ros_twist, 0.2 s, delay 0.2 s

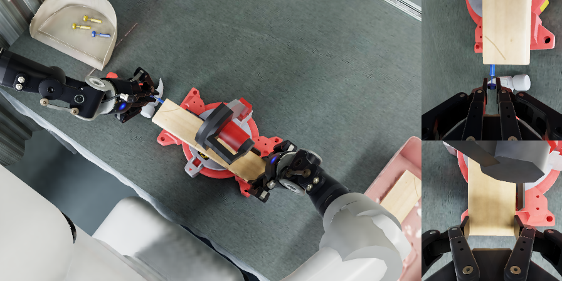R 399 -136 68, 0 35 -94, 100 4 1, 61. L 408 169 87, 55 -21 -81, -82 2 -57, 15. Camera 138 -179 1102, 24 16 -96, 56 -83 0

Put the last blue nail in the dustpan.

right_twist: {linear: {x: -0.001, y: -0.004, z: -0.001}, angular: {x: 0.00, y: 0.00, z: 0.00}}
right_gripper: {position: 0.020}
left_twist: {linear: {x: 0.033, y: 0.128, z: 0.029}, angular: {x: 0.17, y: 0.01, z: 0.17}}
left_gripper: {position: 0.000}
